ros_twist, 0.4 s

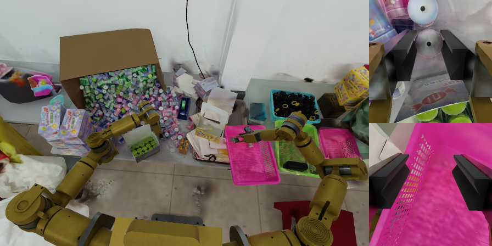R 512 -299 223, 37 28 -89, 50 -86 -6, 46. L 559 138 48, 7 -14 -99, -91 -42 0, 25. Camera -6 -38 1243, 49 3 -87, 9 -100 2

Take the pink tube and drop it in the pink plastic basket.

right_twist: {linear: {x: -0.071, y: 0.266, z: 0.054}, angular: {x: 0.14, y: -0.25, z: 0.57}}
right_gripper: {position: 0.048}
left_twist: {linear: {x: 0.000, y: 0.000, z: 0.000}, angular: {x: 0.00, y: 0.00, z: 0.00}}
left_gripper: {position: 0.000}
